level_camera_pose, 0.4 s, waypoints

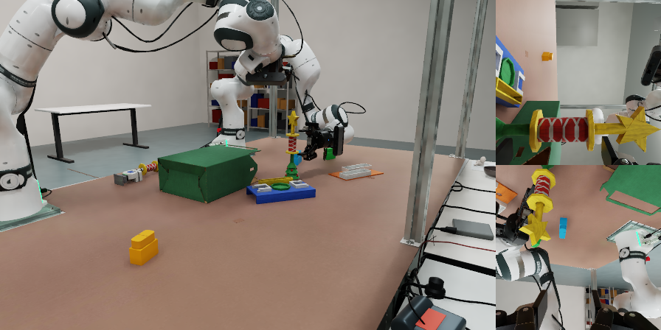R 90 15 1247, 17 54 82, -98 -1 20, 49. L 198 239 1328, -72 -1 -69, 1 -100 1, 89. Camera 397, 0 24 97, 100 0 0
R522504562517554582402499520049 L550560582428499431501400501089

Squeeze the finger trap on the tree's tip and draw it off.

R522504562517554582402500520050 L545560578428500431500400500089
